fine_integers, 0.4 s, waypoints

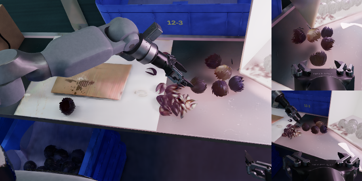R 299 -336 154, 78 24 -58, 28 -96 -1, 102. L 575 -129 70, 3 -64 -77, -92 -31 22, 82. Camera -5 -186 858, 54 25 -81, 15 -97 -20
29852,-33581,15353,-26498,-3709,-13577,10180,57549,-12903,7034,21090,-13942,5470,8242

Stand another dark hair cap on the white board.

29852,-33581,15353,-26498,-3709,-13577,10180,58166,-15616,2739,21104,-13954,5513,8222
